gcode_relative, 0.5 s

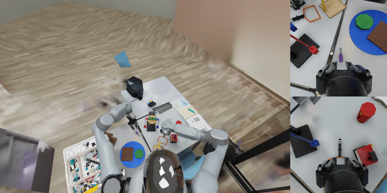R 488 -114 68, 21 -7 -98, -32 -95 0, 24. L 533 175 65, -25 -24 -94, -70 71 0, 29. Camera -56 63 1292, 64 2 -77, 5 -100 1

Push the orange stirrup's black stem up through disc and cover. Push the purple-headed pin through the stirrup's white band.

T1 G91 G1 X6.6 Y-2.1 Z-31.7 A0.3 B0.3 C-0.4 S23.9
T2 G91 G1 X-7.5 Y-7.2 Z-30.9 A0.0 B-0.1 C0.0 S28.3
